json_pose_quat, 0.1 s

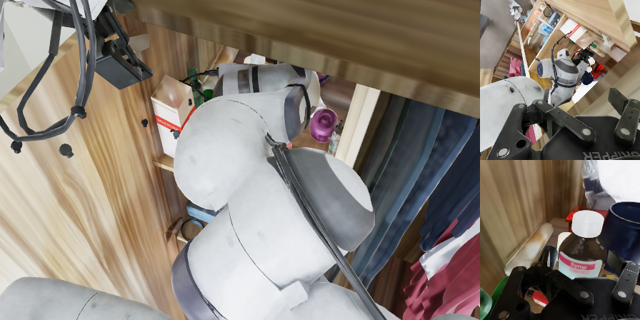R 652 139 73, 93 17 -33, 18 -98 -1, 88. L 282 220 468, 45 -18 -88, 82 47 32, 88. Camera -105 6 835, 56 13 -82, 22 -98 0
{"right": {"position": [0.652, 0.139, 0.073], "rotation": [0.054, -0.812, -0.072, -0.577], "gripper": 0.088}, "left": {"position": [0.282, 0.220, 0.468], "rotation": [0.243, 0.512, 0.822, 0.044], "gripper": 0.088}}

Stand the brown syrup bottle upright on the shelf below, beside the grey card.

{"right": {"position": [0.650, 0.137, 0.074]}}
